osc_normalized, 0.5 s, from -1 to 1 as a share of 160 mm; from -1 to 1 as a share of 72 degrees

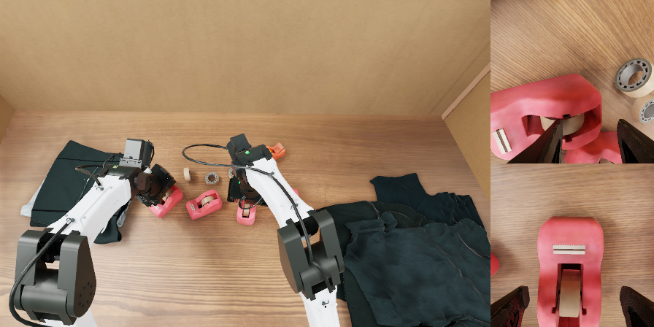R 415 -73 57, 3 2 -100, -11 -99 -2, 72. L 449 166 66, 33 -24 -91, 66 -63 40, 43. Camera 68 -48 889, 49 -1 -87, 0 -100 2

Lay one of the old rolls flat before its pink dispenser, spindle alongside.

[-0.018, -0.010, -0.085, -0.010, 0.019, -0.006, -0.57, -0.007, -0.002, -0.018, 0.001, 0.010, -0.001, 0.06]
